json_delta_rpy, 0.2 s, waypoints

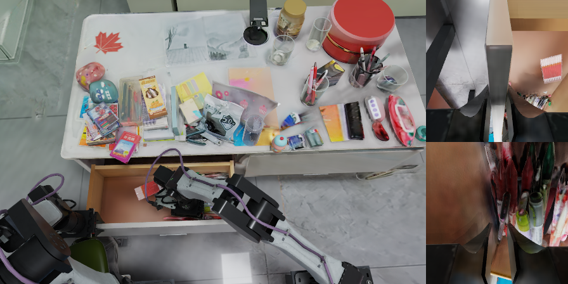R 227 85 324, -24 2 -97, 96 -17 -24, 18. L 199 395 395, 2 0 -100, 100 -3 2, 17. Camera 56 51 1362, 39 -2 -92, -6 -100 0

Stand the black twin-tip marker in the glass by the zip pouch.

{"right": {"position": {"x": 3.5, "y": -1.4, "z": 1.4}, "rotation": {"roll": 0.3, "pitch": -2.0, "yaw": -2.1}, "grip": 0.22}, "left": {"position": {"x": -5.9, "y": 0.4, "z": -0.2}, "rotation": {"roll": -0.7, "pitch": 0.8, "yaw": -0.3}, "grip": 0.00}}
